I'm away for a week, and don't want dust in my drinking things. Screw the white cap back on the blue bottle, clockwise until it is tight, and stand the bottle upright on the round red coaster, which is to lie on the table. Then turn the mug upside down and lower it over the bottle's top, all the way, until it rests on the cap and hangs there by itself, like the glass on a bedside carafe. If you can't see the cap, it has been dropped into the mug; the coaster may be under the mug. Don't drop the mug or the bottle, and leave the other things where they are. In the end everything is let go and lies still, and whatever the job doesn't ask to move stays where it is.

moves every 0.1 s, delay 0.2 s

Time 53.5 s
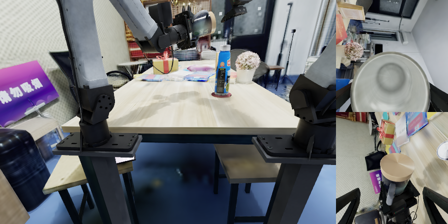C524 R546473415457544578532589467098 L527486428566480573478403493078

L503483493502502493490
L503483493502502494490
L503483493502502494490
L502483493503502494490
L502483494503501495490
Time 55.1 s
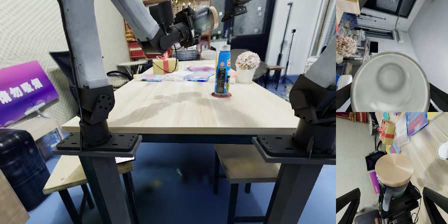C524 R546472415457544579532589468098 L529483426566475571471405494078

L500497500
hold
hold
hold
R498502501
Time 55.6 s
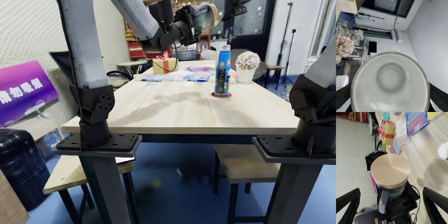C524 R546472415457544579532589468098 L529481426566474571470405493078

R496503503
R494505508
R492508513
R489513520
R488518523498501499500
R490517519497501499500
R492514516
R493509516
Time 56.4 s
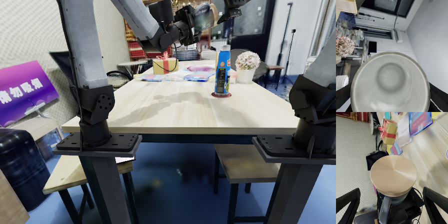C524 R543474419456543579533589469098 L529481426566474571470405493078

R492508515
R493509514
R493509513
R493509513
R493509512
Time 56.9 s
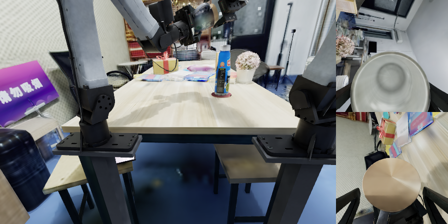C524 R541477423457544579533589468098 L529481426566474571470405493078

R494508510
R495507509
R495506509
R496506508
R496506507
